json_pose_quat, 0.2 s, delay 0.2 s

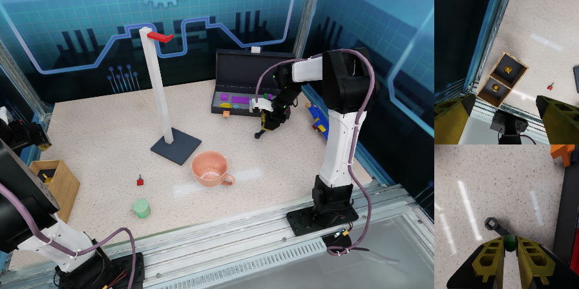R 371 -274 46, 9 36 -93, 97 -26 0, 16. L 261 435 228, 23 10 -97, 37 -93 0, 93. Camera -225 73 694, 64 -17 -75, -26 -96 0
{"right": {"position": [0.371, -0.274, 0.046], "rotation": [0.118, -0.779, -0.598, -0.150], "gripper": 0.016}, "left": {"position": [0.261, 0.435, 0.228], "rotation": [0.026, -0.974, -0.188, -0.125], "gripper": 0.093}}

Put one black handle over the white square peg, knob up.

{"right": {"position": [0.372, -0.275, 0.033], "rotation": [0.114, -0.778, -0.598, -0.154], "gripper": 0.000}}
